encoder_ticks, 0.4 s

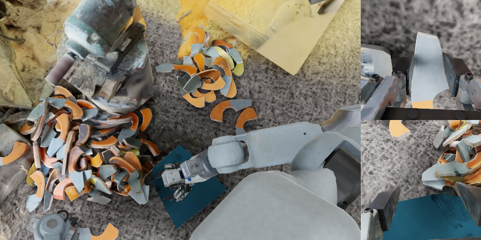R joints -70 45 -16 119 11 -37 -15, 258 -5 195, 28 58 -77, 90 -44 0, 70. L joints 40 -42 27 -86 -123 25 -61, 373 294 71, 4 3 -100, 45 -89 -1, 33. Camera 118 53 1448, 20 -20 -96, -71 -70 0
1250,2556,1867,3397,2179,1626,1882,70,2505,1571,2350,1074,649,2332,1353,33

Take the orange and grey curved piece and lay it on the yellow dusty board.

1292,2613,1808,3373,2139,1597,1869,69,2538,1577,2326,960,598,2188,1255,0
